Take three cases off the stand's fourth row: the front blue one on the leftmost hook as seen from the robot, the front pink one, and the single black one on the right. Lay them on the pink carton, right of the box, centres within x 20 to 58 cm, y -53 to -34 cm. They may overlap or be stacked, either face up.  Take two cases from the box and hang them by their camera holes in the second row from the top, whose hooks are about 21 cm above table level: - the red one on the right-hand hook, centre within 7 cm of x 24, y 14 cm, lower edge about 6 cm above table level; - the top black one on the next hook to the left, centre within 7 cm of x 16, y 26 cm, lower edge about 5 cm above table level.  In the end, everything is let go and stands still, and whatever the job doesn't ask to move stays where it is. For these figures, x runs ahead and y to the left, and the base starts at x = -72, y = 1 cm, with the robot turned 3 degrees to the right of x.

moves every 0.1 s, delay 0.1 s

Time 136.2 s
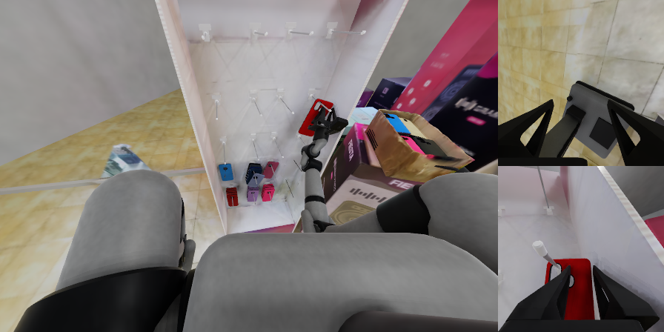C546 R584560393525434571596526490037e553600277 L427718228485587454469540586089e453597273

R497512475
R501516469
R502517466
R503518465497500500500
R502514478
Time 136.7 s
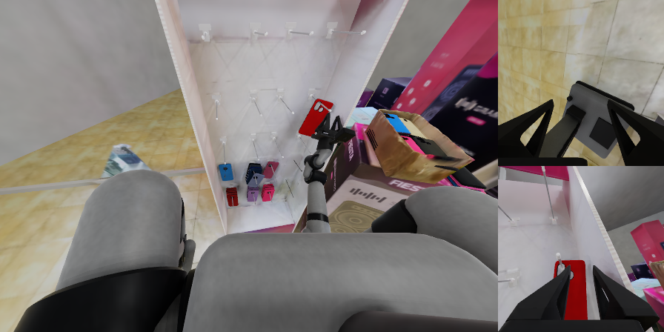C546 R584563378525434571596525490037e552606264 L427718228485587454469540586089e453597273

R511511483491500498500
R521507481486501496500
R518503482491502497500
R521507493489502498494
R529504499485502497494
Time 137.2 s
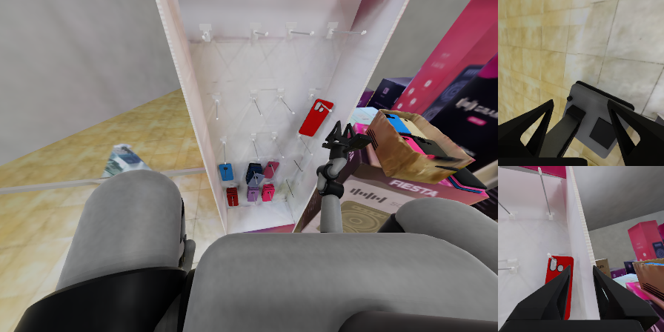C546 R591566370523444579597518485036e555610252 L427718228485587454469540586089e453597273

R529496494490503496488
R524497500490502498488
R529498505487502498491
R531492504488502497500
R526487507490501498500
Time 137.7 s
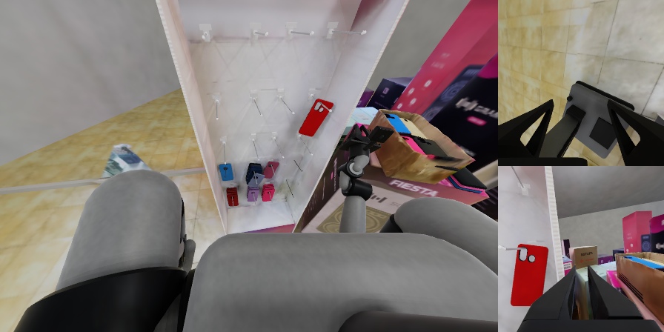C546 R607567370526463589597509476019e562610250 L427718228485587454469540586089e453597273

R529490508488501498500
R531490507488502498500e528491512
R530488506489501499500e529490512
R532491506488501500500
R533491506488502499500
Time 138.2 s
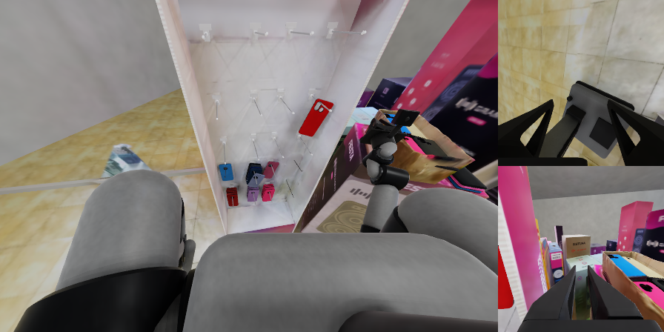C546 R626563372529484594596501470019e575605257 L427718228485587454469540586089e453597273

R532495506487501501500
R533495504487501502500
R533493503488501501500
R532495501488500502500
R534497499487501503500
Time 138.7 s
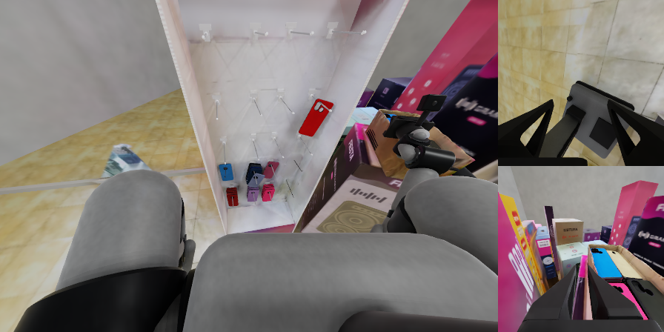C546 R642562373532505595595496468019e586598264 L427718228485587454469540586089e453597273

R531497498488501503500
R530497497487500504500
R533499495486501505500
R528497495489501504500
R526499494488501505500
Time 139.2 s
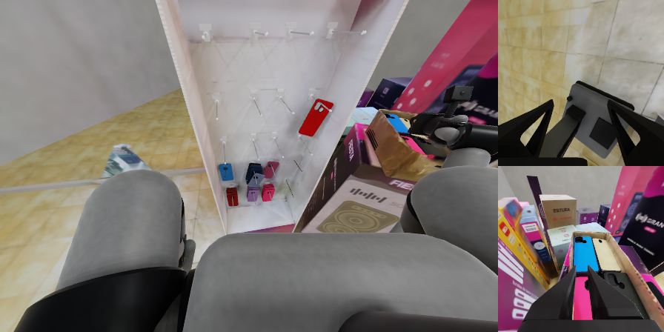C546 R659563371533530589594496467019e599587269 L427718228485587454469540586089e453597273

R528504491485501507500
R520501493490501505500
R514501494491500504500
R512511494488500507500
R515510492489501506500
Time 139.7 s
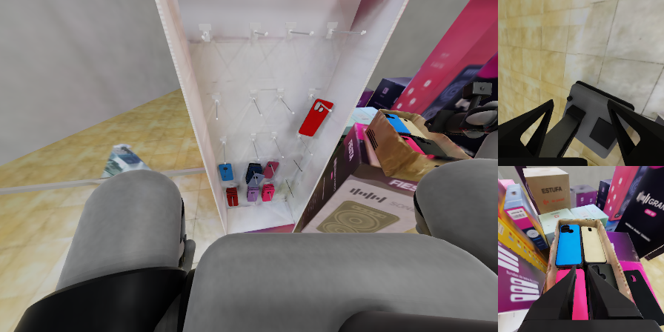C546 R671568366530554579594499465019e609575271 L427718228485587454469540586089e453597273

R508504496492500504500
R503507498493499503500
R501510498494499503500
R501509498495500503500
R501507499495500502500
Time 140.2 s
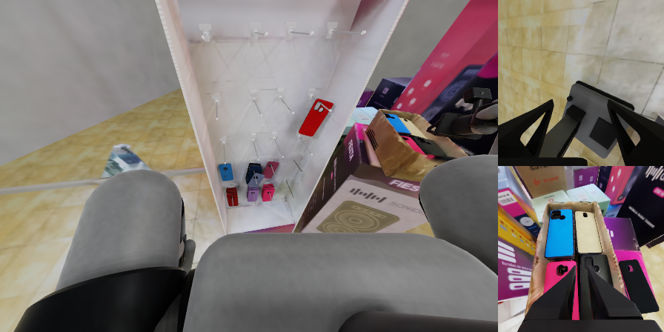C546 R674572365527563572593500464019e613568271 L427718228485587454469540586089e453597273

R501506499496500502500
R501506498496500502500
R501506498496500502500
R500503499497500501500
hold
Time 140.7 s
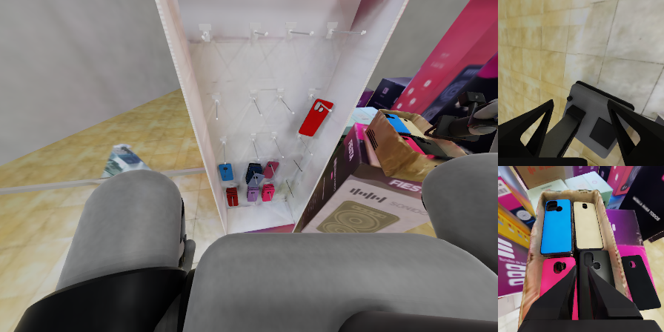C546 R674575364526568569593501464019e614565272 L427718228485587454469540586089e453597273

hold
hold
hold
hold
hold
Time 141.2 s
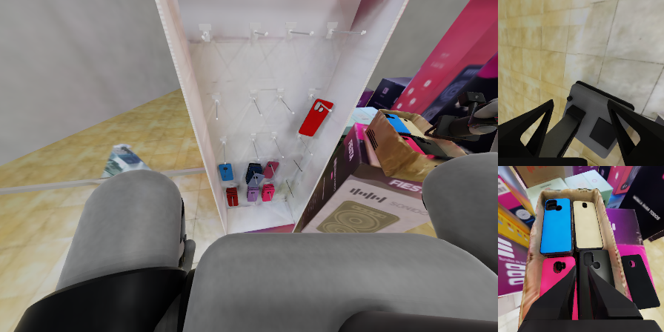C546 R674575364526569568593501464019e614564272 L427718228485587454469540586089e453597273

hold
R500502502499500501500
R501504504498500501500
R502503504
R503501504499500500500
R503502505498499500500
R502501505
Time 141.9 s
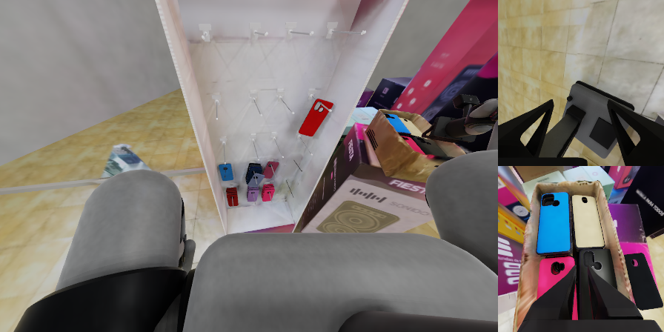C546 R675578365524572565593501464019e614562274 L427718228485587454469540586089e453597273

R503499505499500500500
R503501506498500500500
R501501506
R502500505499500500500
R502502506498499501500e502486504
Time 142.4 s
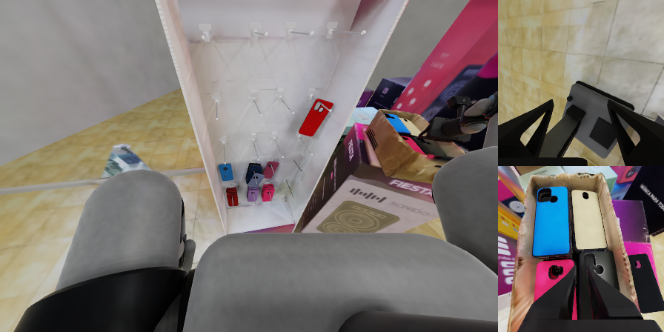C546 R675580367523575562593501464019e615558276 L427718228485587454469540586089e453597273

R502501506e502487503
R504498505499500500500
R504499505
R502500505499500500500
R502502505
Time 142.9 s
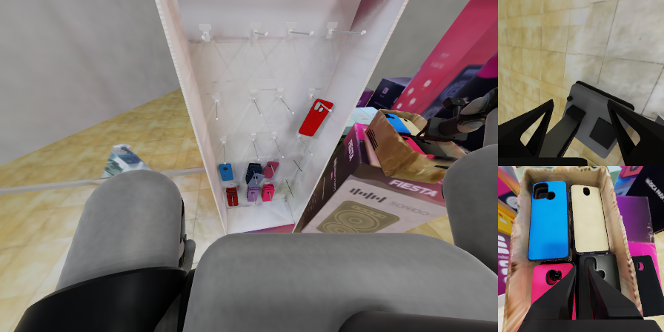C546 R676582369522578559594501465019e615553279 L427718228485587454469540586089e453597273

R501503506499500500500
R500502506499499500500
R499503506
R500503505500500500500
R499504504
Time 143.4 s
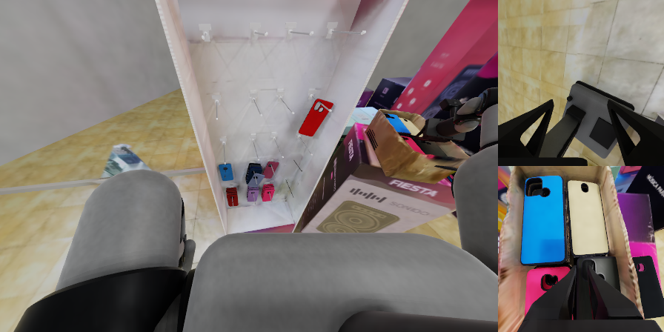C546 R678584370522579557593500464019e614549281 L427718228485587454469540586089e453597273

R498505504
R499505503
R500506502
R500508502
R501510500
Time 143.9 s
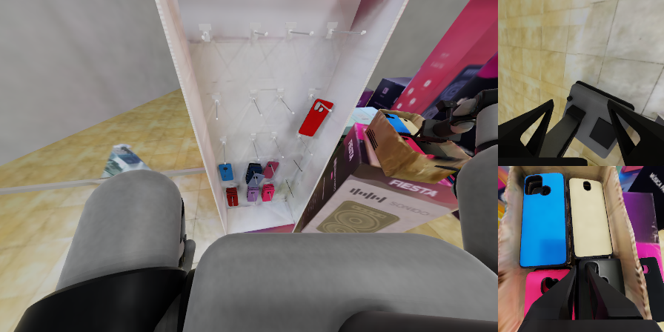C546 R677585372521579557594501465019e613549282 L427718228485587454469540586089e453597273

R500510500
R500511500
R500500500
R500500500
hold
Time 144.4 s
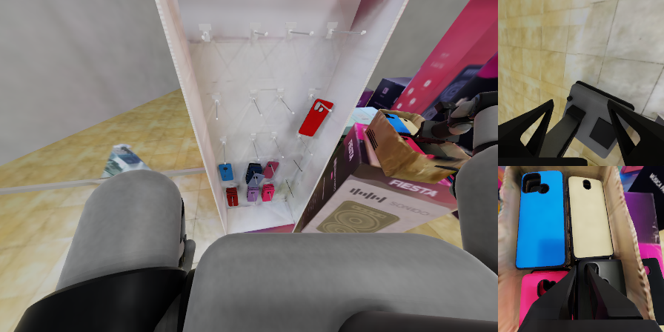C546 R677587372522579557594500465019e613550282 L427718228485587454469540586089e453597273

hold
R499501501501500500494
R499501500501500500494
R499502500500500500490
R499502500500500500492
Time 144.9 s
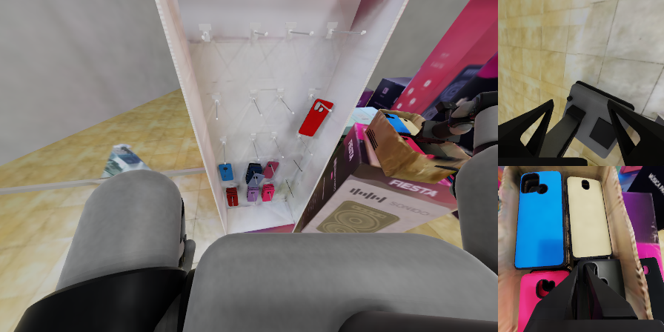C546 R678586372522579557593500464011e613550282 L427718228485587454469540586089e453597273

R500501501500500500495
R500501500500500500495
R499501500500500500495
R499501501500500500495
R500501500500500500504
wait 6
R500485500502500500500
R500469500504500499500
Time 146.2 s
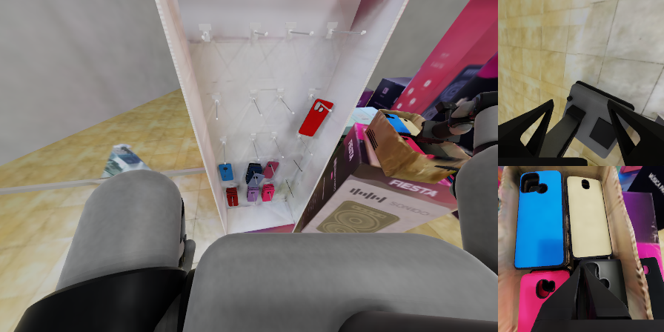C546 R677586372522579557593500464006e613550282 L427718228485587454469540586089e453597273

R500449501510501497500
R501438501514502494500
R483449501513502491500
R465466502510503490500
R457485505508501493500
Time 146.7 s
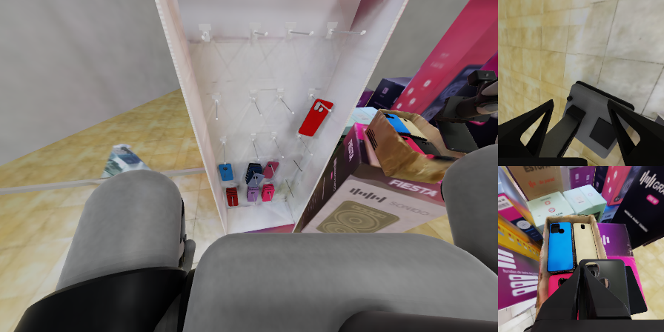C546 R672558372534561571592495460006e613557279 L427718228485587454469540586089e453597272

R460495504506500496500
R466492500506501496500
R478492500505501497500
R477493500505501497500
R473495497505502496500
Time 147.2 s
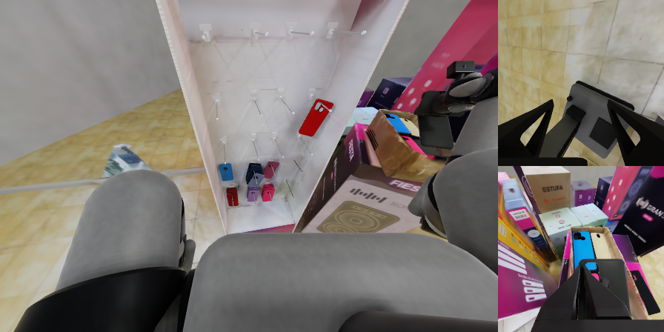C546 R656555374538552577591492460006e605571280 L427718228485587454469540586089e453597273

R463493500507500496500
R477497499504501498500
R478500499504501498500
R471499498506501496500e481520497
R461500500508500496500
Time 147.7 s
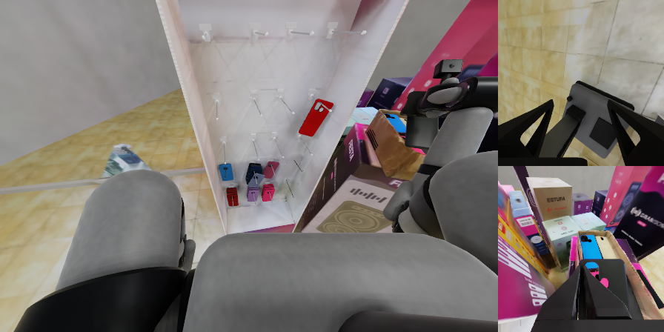C546 R643552373543542580590490457006e597580281 L427718228485587454469540586089e453597273

R475502501506500499500
R478508503508499499500
R475511504511500496500
R468520505511499497500
R475526502512500497500e464531478
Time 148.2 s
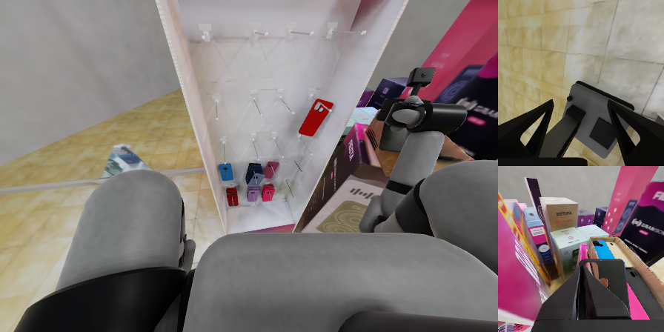C546 R628555375543526586590492458006e586592276 L427718228485587454469540586089e453597273

R481526500514500496500e463530473
R481528501511498499500
R481527496510498499500
R479521491513498497500
R481522489511499497500e471515471
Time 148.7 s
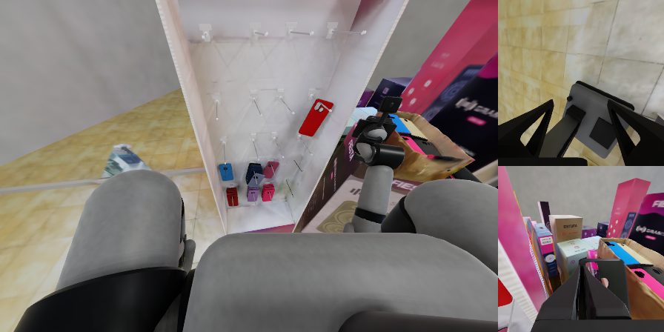C546 R617566376542503591591496458006e572604263 L427718228485587454469540586089e453597273

R480521487510499498500e468512473
R472514486512497499500
R471512485512496499500
R471510486510496499500
R468505490509495500500e476502482
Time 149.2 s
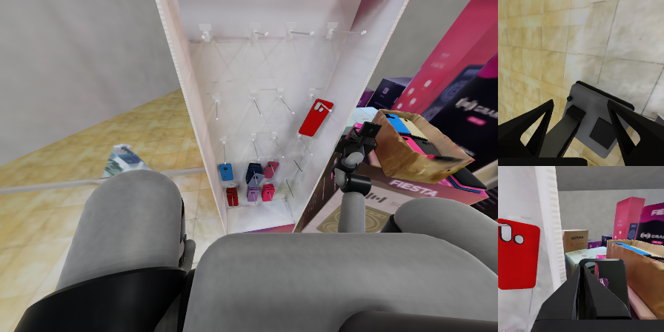C546 R603574369537482591593502463006e561610249 L427718228485587454469540586089e453597273

R465503492509495500500e474501486
R479502494506497501500
R479499498504496501500
R471496501506494501500
R462495502507493501500e491499496
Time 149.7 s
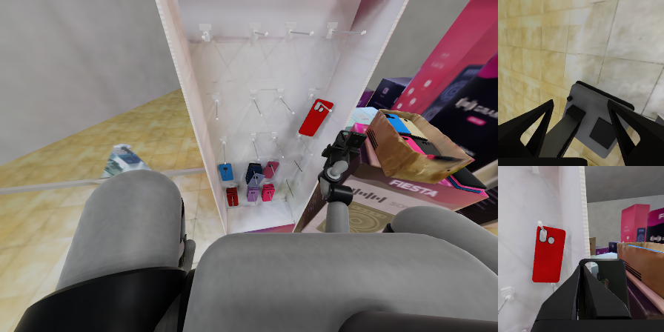C546 R589575367530471591595507471006e553611243 L427718228485587454469540586089e453597273

R478499501504496500500e492499498
R478497501504496501500
R470493501506494501500
R477495501504495501500e507499499 Le501500500
R481497501504496500500
